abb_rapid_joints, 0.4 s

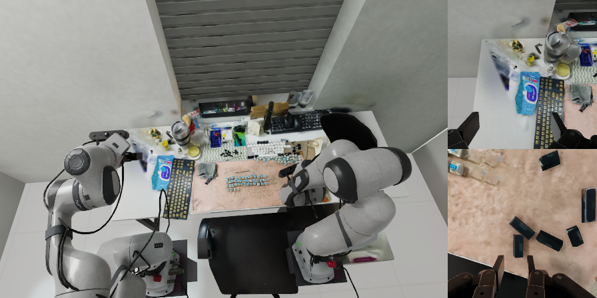R joints 7 6 3 -175 7 180 -17, 267 -323 49, -2 0 -100, 33 -95 -1, 32. L joints 4 -64 5 -161 2 125 7, 349 410 458, 48 1 -88, -1 -100 -1, 88. Camera -110 40 1320, 47 -2 -88, -7 -100 -2
T_ROB_R: MoveAbsJ [7.1,6.4,2.7,-175.2,6.8,180.1,-16.8], vmax, fine, tool0;
T_ROB_R: g_MoveTo 31.6;
T_ROB_L: MoveAbsJ [4.4,-64.1,5.0,-160.6,2.0,125.2,6.5], vmax, fine, tool0;
T_ROB_L: g_MoveTo 87.9;

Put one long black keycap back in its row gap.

T_ROB_R: MoveAbsJ [6.1,6.6,3.5,-174.9,7.8,180.6,-18.0], vmax, fine, tool0;
T_ROB_R: g_MoveTo 32.3;
